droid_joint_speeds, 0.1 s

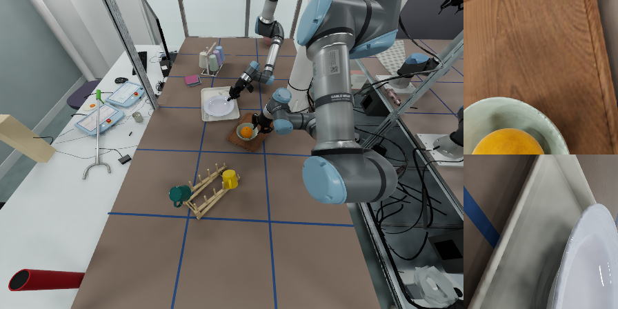R joints 16 -64 75 -10 68 -60, 440 -60 39, 61 59 -54, 39 37 84, 9. L joints -13 -76 -128 -126 -86 48, 258 313 125, 25 -22 -94, -72 61 -33, 33. Camera 377 1048 914, 2 -57 -82, -100 -3 -1

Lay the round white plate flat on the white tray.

[0.00, 0.00, 0.00, -0.01, 0.02, 0.00, 0.68, 0.00, 0.00, 0.00, 0.00, 0.00, 0.00, 0.63]
